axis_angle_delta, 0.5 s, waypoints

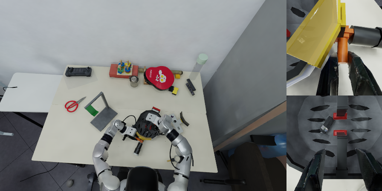R 365 -53 105, 9 30 -95, 94 -35 -2, 43. L 288 61 61, -30 -73 -61, -93 37 1, 13. Camera 46 19 1061, 49 2 -87, 7 -100 2

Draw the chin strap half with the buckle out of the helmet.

right position: 0.7 0.3 0.4; rotation: -0.84 -0.34 -0.42 1.7; gripper: 4.2
left position: 0.2 0.0 0.0; rotation: -0.13 -0.33 0.93 0.7; gripper: 0.0
